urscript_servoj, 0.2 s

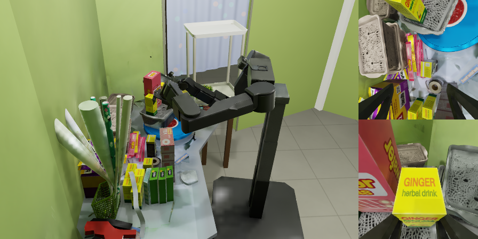R joints -22 4 2 -98 6 -18 61, 548 -273 256, 83 -27 -48, -30 -95 1, 43. L joints 83 -30 -83 90 60 -25 -64, 521 58 341, 40 -28 -87, -92 -8 -39, 77. Camera 197 1563 1295, 12 -82 -56, -99 -14 0
servoj([-0.3793, 0.0755, 0.0406, -1.7155, 0.0972, -0.3131, 1.0608]) # right
rq_move(145) # right
servoj([1.4567, -0.5304, -1.4505, 1.5679, 1.0544, -0.4413, -1.1246]) # left
rq_move(58) # left

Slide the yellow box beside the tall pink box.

servoj([-0.3883, 0.0778, 0.0390, -1.7175, 0.0922, -0.3107, 1.0527]) # right
rq_move(173) # right
rq_move(54) # left
